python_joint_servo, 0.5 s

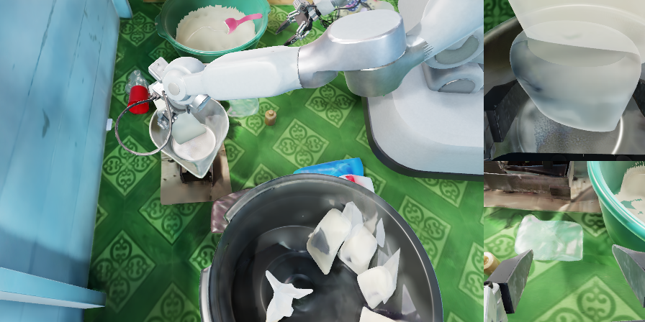R joints -41 25 -52 119 61 2 42, 381 -165 227, 73 24 -64, 31 -95 0, 72. L joints -14 -58 74 -42 -69 37 34, 702 231 259, 29 -32 -90, -61 -79 8, 84. Camera 483 774 1015, 2 -47 -88, -100 -5 1
right.servo_j([-0.711, 0.445, -0.915, 2.070, 1.069, 0.027, 0.729])
right.gripper.move(0.072)
left.servo_j([-0.245, -1.008, 1.283, -0.738, -1.211, 0.637, 0.593])
left.gripper.move(0.084)

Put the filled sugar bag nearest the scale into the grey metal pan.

left.servo_j([-0.249, -1.015, 1.288, -0.722, -1.216, 0.626, 0.590])
left.gripper.move(0.043)
